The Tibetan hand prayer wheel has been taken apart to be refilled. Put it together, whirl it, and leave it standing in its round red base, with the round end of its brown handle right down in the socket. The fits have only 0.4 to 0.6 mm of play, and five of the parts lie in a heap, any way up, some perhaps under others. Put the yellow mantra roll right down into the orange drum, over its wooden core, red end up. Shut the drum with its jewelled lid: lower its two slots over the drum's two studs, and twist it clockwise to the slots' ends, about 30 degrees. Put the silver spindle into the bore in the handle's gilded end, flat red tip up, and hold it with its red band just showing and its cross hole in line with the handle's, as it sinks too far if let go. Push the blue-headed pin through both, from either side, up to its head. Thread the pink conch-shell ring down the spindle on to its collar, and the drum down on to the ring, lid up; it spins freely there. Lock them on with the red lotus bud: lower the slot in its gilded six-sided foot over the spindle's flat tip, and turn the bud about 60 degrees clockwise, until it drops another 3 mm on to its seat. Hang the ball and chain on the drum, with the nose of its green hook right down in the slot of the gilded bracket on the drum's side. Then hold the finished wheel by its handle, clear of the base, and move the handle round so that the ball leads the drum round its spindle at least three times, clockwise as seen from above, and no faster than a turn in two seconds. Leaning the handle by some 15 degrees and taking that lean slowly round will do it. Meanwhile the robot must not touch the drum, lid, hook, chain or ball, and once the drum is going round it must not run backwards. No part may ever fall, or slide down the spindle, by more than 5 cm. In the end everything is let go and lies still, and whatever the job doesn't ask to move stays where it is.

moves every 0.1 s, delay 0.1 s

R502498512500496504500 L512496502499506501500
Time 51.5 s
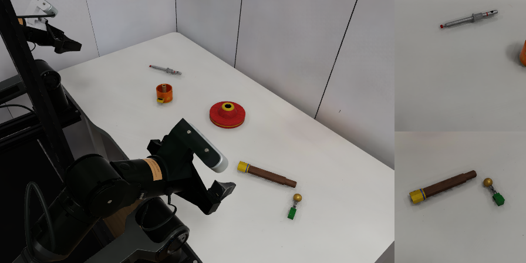C543 R510608342565552555563504422100 L411610467560555557569499428100

R503497524500492508500 L523493504498512502500
R504496536499488512500 L536490503498517502500
R504493544501487513500 L543488501499519501500
R504492536501490509500 L535489501500515500500
R502494537501491509500 L536491496500515500500
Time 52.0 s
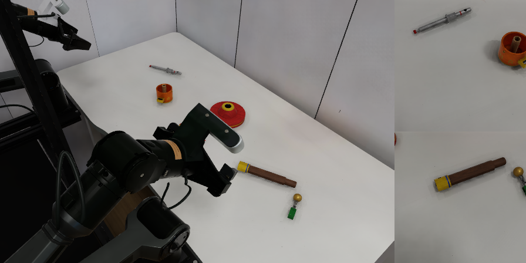C543 R511609352550563560571511430100 L421609468567560545556499417100

R501497540500490510500 L539493492499516501500
R500498538500491509500 L537494492499515501500
R498501540500491509500 L539495487499515500500
R497504542499492509500 L540496483499516500500
R498505540498494509500 L539497482499515501500
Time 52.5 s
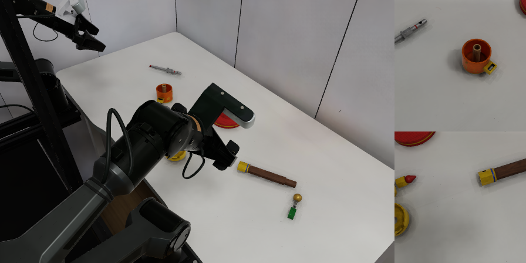C543 R509611367530571564577522440100 L435609465573563527536499407100

R497507539498494508500 L537499480500513501500
R494510539498494508500 L536501478500513501500
R491512540498494509500 L536502475499514500500
R490512537498495508500 L534504472500515500500
R491511534498496507500 L533505467500515500500
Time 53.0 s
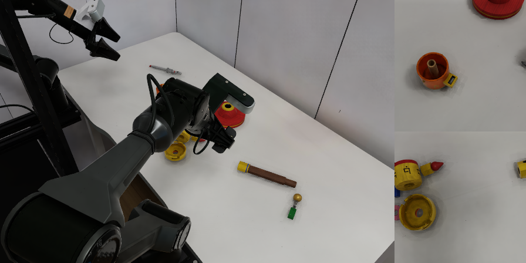C543 R507617381514579560578528445100 L449611456574566512515501401100

R490512531498496507500 L532506464499515501500
R494506523500498504500 L523502475499510500500
R497501514 L520503475499510500500
R500498509 L519506471500511500500
R501496506 L519507467499512500500
